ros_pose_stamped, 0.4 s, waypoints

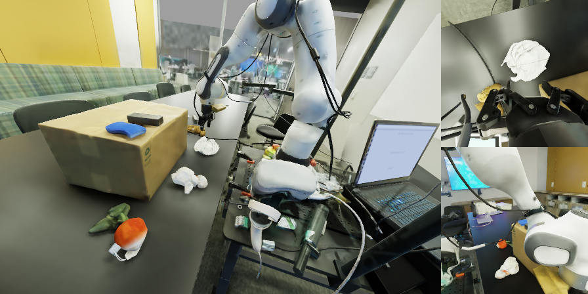R 488 -279 135, -1 1 -100, 16 99 1, 85. Camera 194 565 512, 17 -86 -49, -95 -27 15
pose: {position: {x: 0.4876, y: -0.2787, z: 0.1354}, orientation: {x: -0.081, y: -0.997, z: -0.006, w: 0.006}}
gripper: {position: 0.0848}

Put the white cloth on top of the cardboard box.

pose: {position: {x: 0.4916, y: -0.2922, z: 0.1183}, orientation: {x: -0.080, y: -0.997, z: 0.002, w: 0.002}}
gripper: {position: 0.0849}
